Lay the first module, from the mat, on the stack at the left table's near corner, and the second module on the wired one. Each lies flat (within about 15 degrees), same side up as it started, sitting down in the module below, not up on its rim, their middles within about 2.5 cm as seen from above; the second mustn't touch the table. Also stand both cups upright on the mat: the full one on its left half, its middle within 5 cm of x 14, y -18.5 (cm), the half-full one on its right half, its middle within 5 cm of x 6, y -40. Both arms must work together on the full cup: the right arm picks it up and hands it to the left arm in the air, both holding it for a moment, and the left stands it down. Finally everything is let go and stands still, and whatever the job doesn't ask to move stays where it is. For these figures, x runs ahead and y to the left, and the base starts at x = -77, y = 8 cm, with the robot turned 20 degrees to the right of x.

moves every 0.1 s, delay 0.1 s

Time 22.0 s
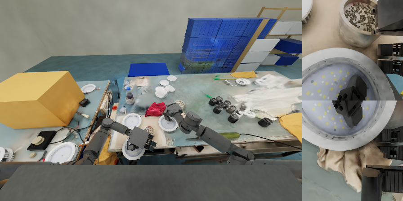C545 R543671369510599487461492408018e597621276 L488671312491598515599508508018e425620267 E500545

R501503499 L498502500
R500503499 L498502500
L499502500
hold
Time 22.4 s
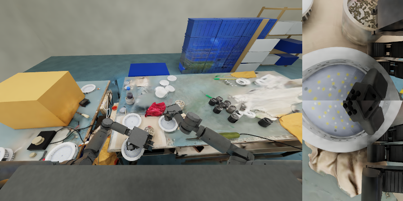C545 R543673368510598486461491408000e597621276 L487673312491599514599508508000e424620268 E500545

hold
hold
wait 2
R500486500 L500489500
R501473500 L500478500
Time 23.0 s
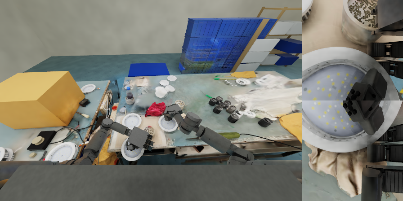C545 R543672368511598485461490408000e597621276 L486672312490599514599509508000e424620268 E500545

R500465501 L500471500
R499461500 L500467500
R499464500 L501470500
R500468500 L501474500
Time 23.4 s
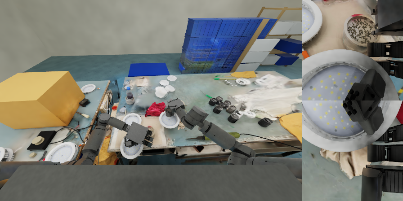C545 R544657368511598485461491409000e599619279 L486660313490599514599509508000e426619267 E500545

R500483500 L500486500
R499496500 L500497500
hold
hold
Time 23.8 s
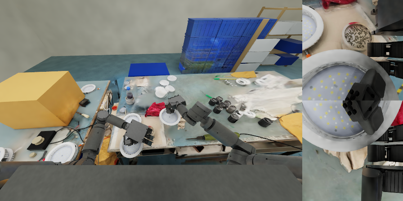C545 R544650368510598486461491408000e599617282 L486654312490599514599509508000e427619267 E500545

hold
B501504506
B500509512
B500514517
B499518517
B499519521
B499519521
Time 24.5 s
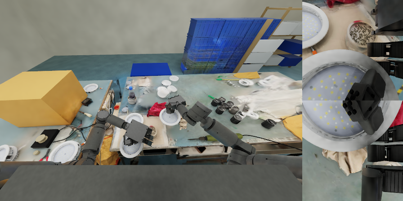C545 R544650368511598486460491409000e599617282 L486654312490599514599509508000e427619267 E500545

B499519521
B499519521
B498519521
B498519521
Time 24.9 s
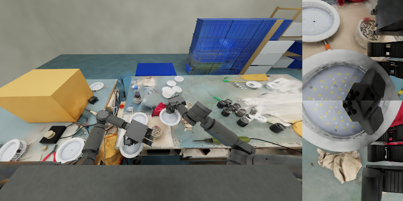C545 R544650368511598486460491409000e599617282 L486654312490599514599509508000e427619267 E500545

B498520522
B498520522
B497520522
B497519521
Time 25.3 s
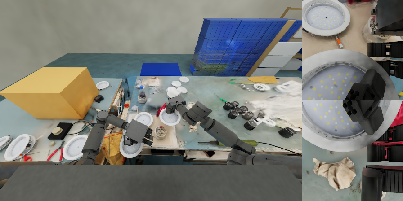C545 R544650368511598486460491409000e599617282 L486654312490599514599509508000e427619267 E500545

B496519521
B496519521
B496519521
B496519522
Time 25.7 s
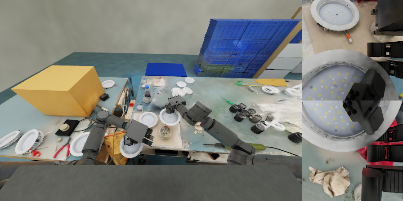C545 R544650368511598486460491409000e599617282 L486654312490599514599509508000e427619267 E500545

B497519522
B497520522
B497520521
B496520521
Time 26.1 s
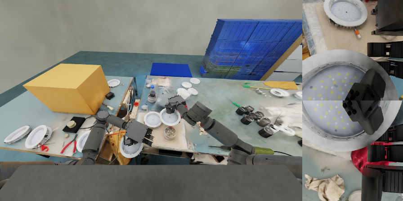C545 R544650368511598486460491409000e599617282 L486654312490599514599509508000e427619267 E500545

B496520521
B496519521
B497519522
B497514516
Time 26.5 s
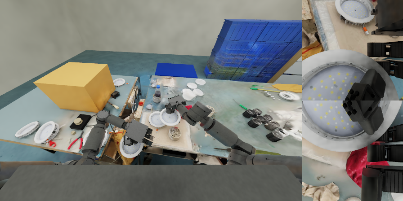C545 R544650368511598486460491409000e599617282 L486654312490599514599509508000e427619267 E500545

B498510510
B498505506
hold
hold
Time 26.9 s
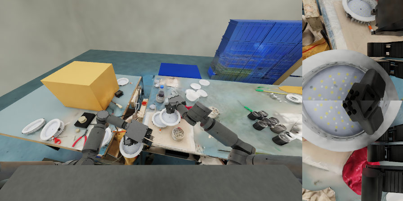C545 R544650368511598486460491409000e599617282 L486654312490599514599509508000e427619267 E500545

hold
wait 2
L489493505500495500500
L477486509499489501500
L465485514498485501500
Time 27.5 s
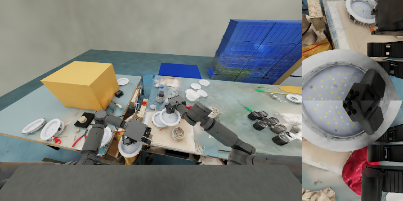C545 R544650368511598486460491409000e599617282 L483652314489599513599509513000e427620266 E500545

L457486518498482500500
L454490519498479501500
L454494518498478501500
L452498519498479501500e481510493
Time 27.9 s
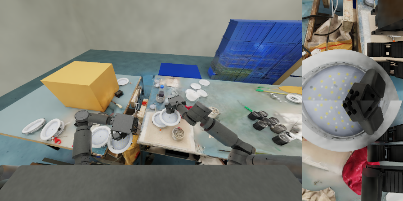C545 R544650368511598486460491409000e599617282 L465646321485599505591511541000e423623263 E500545

L451500519497480501500e479509496
R495501503500499500500 L450501520498480501500
R489502507 L451501520498479501500
R483503510499497500500 L451500520497479501500
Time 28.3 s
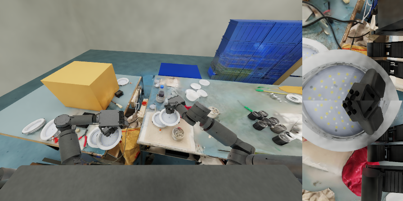C545 R543651369511598485461490408000e598616282 L443646329484599496574514566000e416626262 E500545

R480504512498496500500 L450500520497480501500
R478503512499497501500 L451500520498480501500
R478503512499497501500 L451500519498479501500
R482503510499497500500 L459500516498483501500
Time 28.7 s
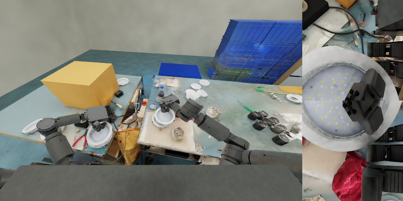C545 R534653374511598484466489407000e592612286 L422646338485598487549519585000e412627263 E500545

R486501509500498500500 L468500513498487500500
R492500505 L483500507499493500500
R498501501 L496500502
hold
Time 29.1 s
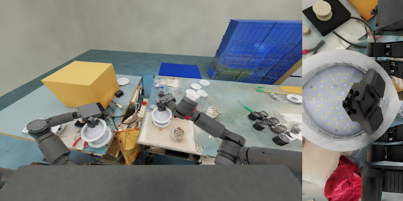C545 R529654376512598484468488406000e588609288 L410646342487598483534521592000e409627264 E500545

hold
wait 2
L503509498
L506517495
R501512500498500501500 L506520495
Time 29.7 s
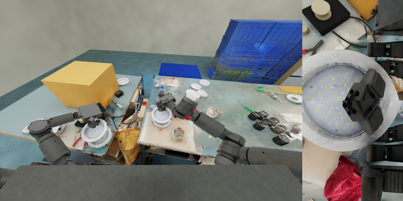C545 R529654376512598484468488406000e588609288 L411647342486598484535520592000e410627263 E500545

R502524501496500502500 L504521497
R501523501497500501500 L502516499
R500519500 L501512499
R500515500 L500510499
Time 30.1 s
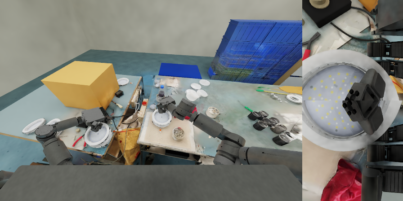C545 R529662377510597480468484406000e587609288 L412656341486598483535521591000e412629259 E500545

R500512500 L500509500
R500506500 L500505500
hold
hold
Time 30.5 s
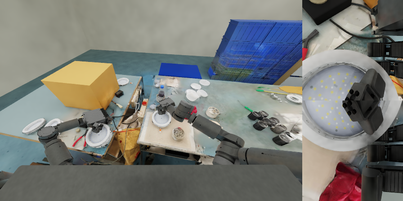C545 R529666377510597480469484406000e586610287 L412659341486598483535521591000e412629258 E500545

hold
R500500500500500500540 L500500500500499500540
R500500500500500500540 L500500500500499500540
R501498501500500500538 L500498502500500500537
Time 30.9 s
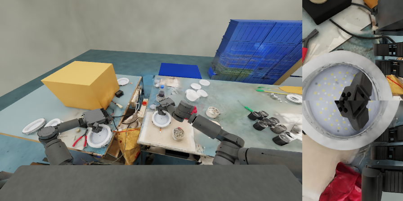C545 R529666377510598480469484406026e586610287 L413658341487598483534521592028e412629258 E500545

R502496503500500500523 L500496504500500500522
R501494503500500500510 L501494504500500500509
R502493503 L501493504
R501486503 L500485503
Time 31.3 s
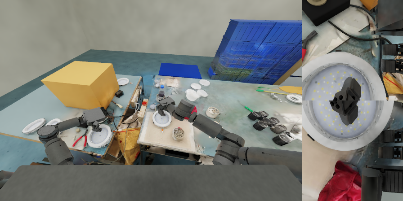C545 R529664378510598480469484406055e587609288 L413656342488598483534520592057e412628259 E500545

R500479501 L500478501
R497473494 L499473495
R494469489 L498468488
R492475487 L497475485
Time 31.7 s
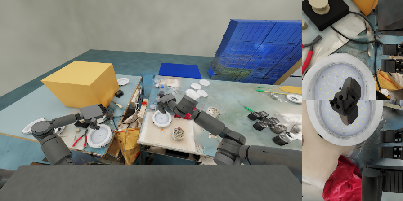C545 R529654377510597480468484407056e588608289 L413647340487598482535521591057e411627262 E500545

R492482485 L497482485
R496491491 L498491491
R499499498 L499499498
hold
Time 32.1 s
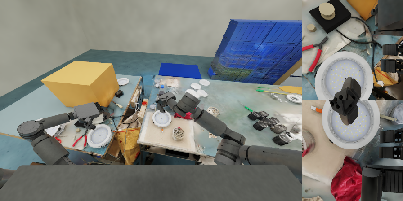C545 R526646373509598481469484406056e587608289 L413639336488598484535520592057e411627263 E500545

hold
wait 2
R500500500500500500540 L509502496504503503540
R500500500500500500540 L518503492509506506540
R500500500500500500527 L526505487513508507540
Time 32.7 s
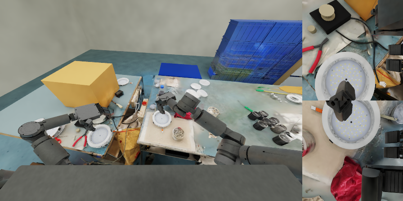C545 R527647373509598481469484406086e587608289 L414640335483598488537518591088e412628259 E500545

R500500500500500500513 L531507484515510509527
R500500500500500500505 L533508482515511509511
L533508482516511509500
R503500493500501499500 L533507483516510509500
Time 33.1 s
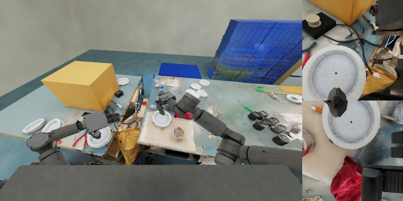C545 R527647373509598481469484406104e588608289 L427643329469594515550502587121e421630243 E500545

R506500486500502498500 L533507483516510509500
R509500479499502497500 L533508482516511509500
R512500475499503497500 L533508482515511509500
R513500472499504497500 L533508482515510509500
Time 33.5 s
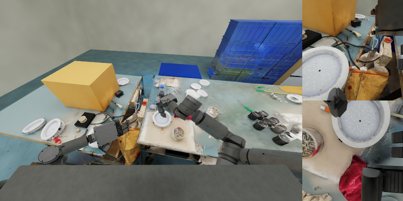C545 R529646366512597479465484407105e588611286 L442645322461580545565489576121e427628223 E500545

R514500470499504496500e499517481 L533508482515510509500
R514500469500504496500e496518478 L533508482515511509500
R513501468499505497500 L532508483516511510500
R514500469499505496500 L532508483515510509500
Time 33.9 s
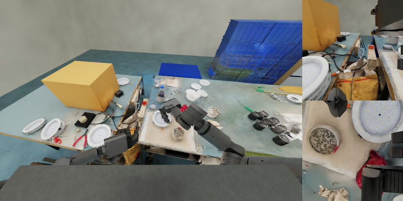C545 R536646353516596477459486410105e589618279 L456647315460559570578482560122e429623208 E500545

R514499470499504496500 L532508483515510509500
R513499471499504496500e493515475 L532508483516511510500
R513500473500504497500e490516471 L531508483516511510500
R509500478500503499500 L526507486512509508500
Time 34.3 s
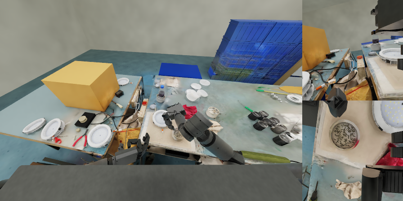C545 R542646340521595475453488413105e587623272 L470650308466532588589482541122e427619199 E500545

R508500483499502498500 L521505489509507506500
R504500491e494505487 L511503495505503503500
R501500498e494504490 L502502498
hold
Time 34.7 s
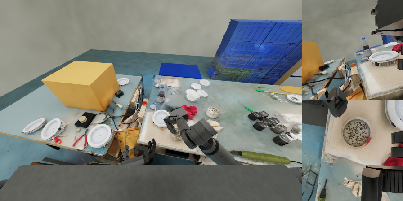C545 R544646334523594474451489414105e586626266 L478652304472520594594485531122e425618196 E500545

hold
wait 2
R507509494
R513517489501501500500
R513526489e510514469
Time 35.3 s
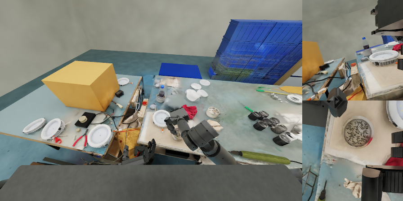C545 R546648332522594474450488414105e587627263 L478652304472520594594485531122e425617196 E500545

R511532490e508513464
R506527494
R502520498
R500515500e495503483
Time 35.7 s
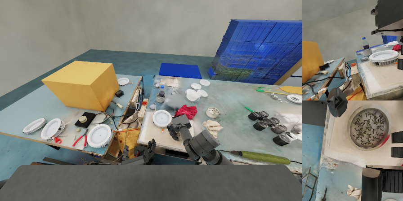C545 R549658329522594475450489414105e591631253 L478652304472520594594485531122e425617196 E500545

R501513500e492503481
R499507499
hold
hold
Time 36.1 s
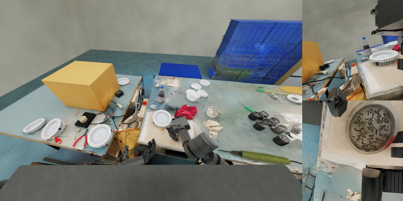C545 R550663329522594475450489414105e590632248 L478652304472520594594485531122e425617196 E500545

hold
R500500500500500500460
R500500501500500500460
R500500501500500500489
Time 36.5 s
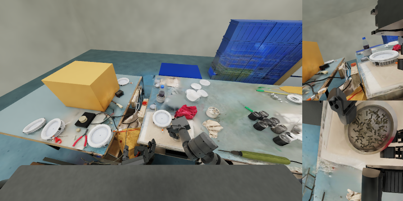C545 R550663329522594475450489414064e590632247 L478652304472520594594485531122e425617196 E500545

R501500501500500500481e491501489
Re491501488
hold
hold
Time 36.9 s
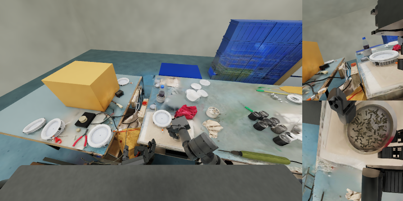C545 R550663330523594475450489414061e588632245 L478652304472520594594485531122e425617196 E500545

R499500500500500500507
hold
hold
R501487500
R501473500
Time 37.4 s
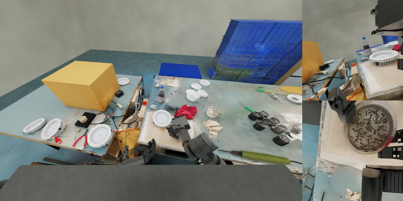C545 R550662329523594475449489414061e588632245 L478652304472520594594485531122e425617196 E500545

R507469504500496500500
R513468508500492500500e504499508
R522473513500486500500e526500513
R530478516500480501500
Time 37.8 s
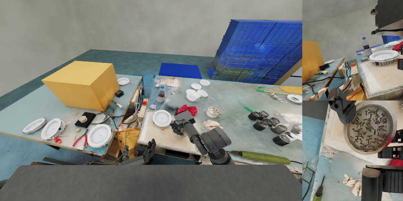C545 R554649332526594477458489410061e590631249 L478652304472520594594485531122e425617196 E500545

R526482520500479501500
R518485524500481501500
R499491530500490500500
R482496535
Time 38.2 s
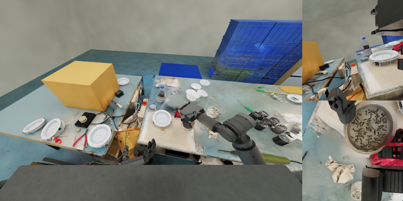C545 R564642342530594484484489402062e610628261 L478652304472520594594485531122e425617196 E500545

R473498535e484486532
R472499534e482486530
R467500526
R460500518
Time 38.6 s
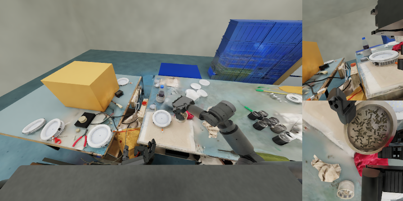C545 R553642356531594484484489402061e603622274 L478652304472520594594485531122e425617196 E500545

R458501508
R456501500
R457502496 L511500508
R459503495 L521500515
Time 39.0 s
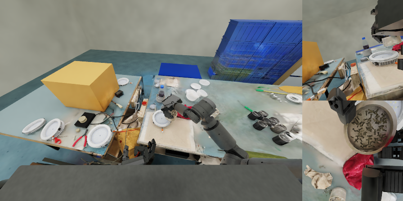C545 R535643358530594484484488402061e589619277 L478653305472520594594485531122e426618197 E500545

R466504490 L531499522
R472504486 L538499527
R475506483 L540498529501500500500
R476507482 L540498529
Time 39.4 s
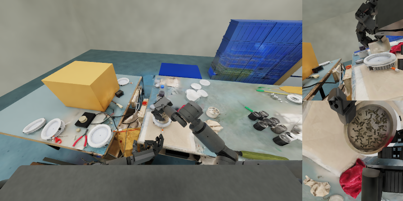C545 R521644354530594485484489402061e578618274 L492653314472520594594485532122e434618206 E500545

R481507478 L540498529
R485507475 L539498529501501499500
R492509474 L532498524
R498509474 L526497520
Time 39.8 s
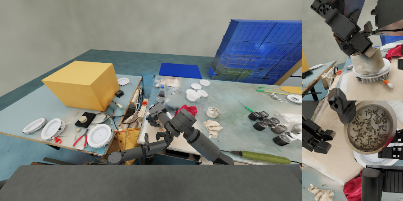C545 R513648344531594484485489402061e573620268 L509653326473520594594484531122e443617219 E500545

R502507478 L514498510
R503506482e499510477 L503499503e492507504
R503506484e497510474 Le488509502
R503506483
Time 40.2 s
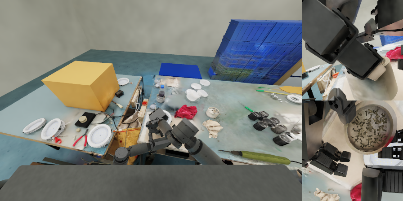C545 R514651335531594484484489402061e574624260 L514652330473519594594484530122e444617225 E500545

R502503490
R501501498
hold
hold
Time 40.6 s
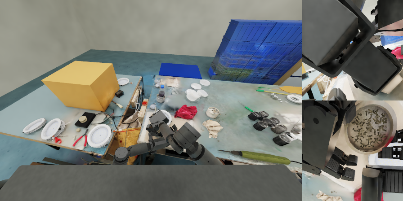C545 R515652331531594484484488402061e574626256 L514652330473519594594484530122e443618225 E500545

hold
L500500500500500500460
L500500500500500500460
L500500500500500500471
L500500500500500500466
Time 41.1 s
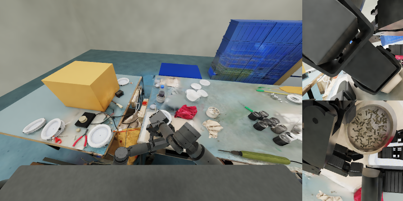C545 R515652331531594484484488402061e574626256 L514652330473519594594484530069e443618225 E500545

hold
hold
hold
hold
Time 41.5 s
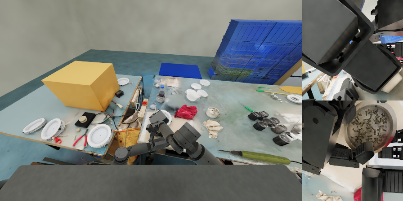C545 R515652331531594484484488402061e574626256 L514652330473519594594484530053e443618225 E500545

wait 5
R500500500500500500540
R500500500500500500540
R500500500500500500529 L500500500500500500507
R500500500500500500514
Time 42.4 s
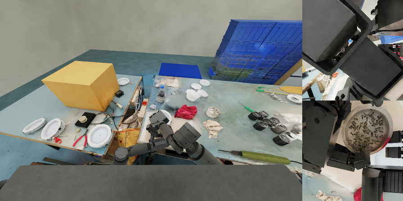C545 R515652331531594484484488402089e574626256 L514653330473520594594485531050e443618225 E500545

R500500500500500500506 L500500500500500500505
R500500500
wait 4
R493492502
R487483505
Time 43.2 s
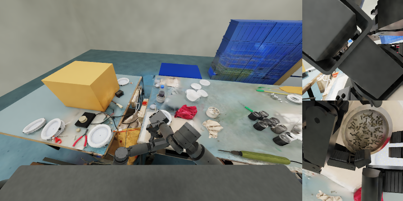C545 R514651331531594484484488402097e573625257 L514653330473520594594485531049e443618225 E500545

R486476510
R487473513
R493469522 Le493505501
R501467530 Le492506502
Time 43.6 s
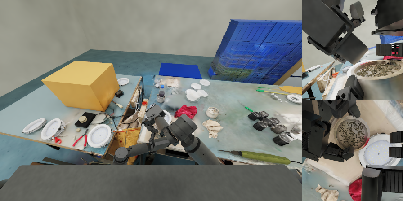C545 R509642335531594485485490402097e567621261 L514653330473520594594485531049e443618225 E500545

R517473532500502501500
R530479533500504501500
R541492526500509501500e522497523
R548502518500513501500e527503517
